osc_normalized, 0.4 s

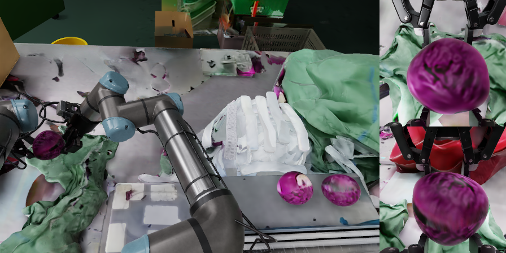R 603 428 171, -24 59 -77, 93 37 -1, 53. L 565 517 181, 10 -25 -96, -93 -38 0, 51. Camera 149 21 902, 64 1 -77, 11 -99 8

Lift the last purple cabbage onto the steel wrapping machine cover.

[-0.155, -0.566, 0.182, 0.000, -0.007, -0.294, -0.19, -0.064, -0.552, 0.178, 0.003, -0.003, -0.292, -0.18]
